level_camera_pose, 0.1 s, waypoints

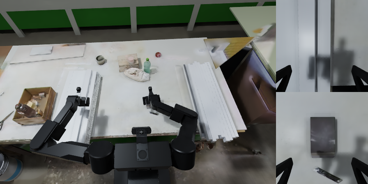R 90 1168 674, -7 91 42, 99 0 16, 97. L -449 1043 583, -1 93 37, 100 1 1, 99. Camera 1273, -1 84 55, 100 2 0
R523792418493591542599500516097 L388761396499593537600501501099

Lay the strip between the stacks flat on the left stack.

R523792419493590542599500516098 L388759395500593537600500500100
